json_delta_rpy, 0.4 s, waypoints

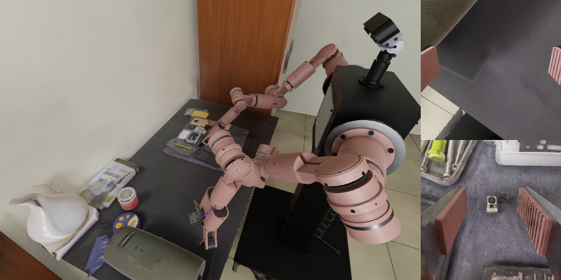R 555 -63 29, 58 5 -81, 8 -100 0, 43. L 335 451 130, 30 3 -95, 62 -77 17, 81. Camera 178 738 759, 30 -72 -63, -92 -38 0

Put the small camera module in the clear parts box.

{"right": {"position": {"x": -0.9, "y": -0.2, "z": -2.9}, "rotation": {"roll": -0.2, "pitch": 0.3, "yaw": -0.6}, "grip": 0.23}, "left": {"position": {"x": 0.2, "y": 0.2, "z": 0.1}}}
